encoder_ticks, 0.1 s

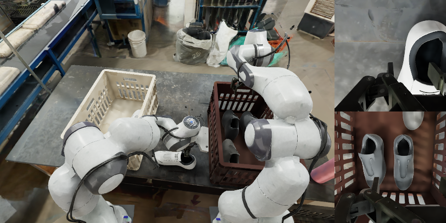R joints -17 14 12 -88 -9 91 1, 579 -398 371, -18 -11 -98, 8 99 -12, 88. L joints -44 8 -5 -135 10 148 -142, 358 -88 135, 12 -1 -99, -99 10 -12, 53. Camera -113 -7 1112, 61 3 -79, 2 -100 -2
1860,2204,2180,1048,1943,3084,2054,88,1548,2142,1991,512,2158,3728,437,53

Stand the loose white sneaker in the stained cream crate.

1860,2204,2180,1048,1943,3084,2054,88,1547,2200,1991,513,2179,3788,469,54
